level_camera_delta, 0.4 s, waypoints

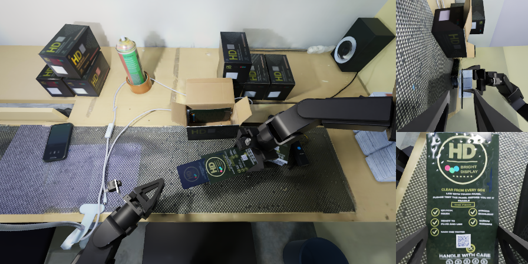R 153 528 200, -48 86 -17, -32 0 95, 89. L -98 512 112, 65 8 75, 10 -99 3, 32. Base. Camera 624, 2 88 48, 100 -2 0

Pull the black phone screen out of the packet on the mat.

R500500500500500500490 L533504506498499501502 B500500500
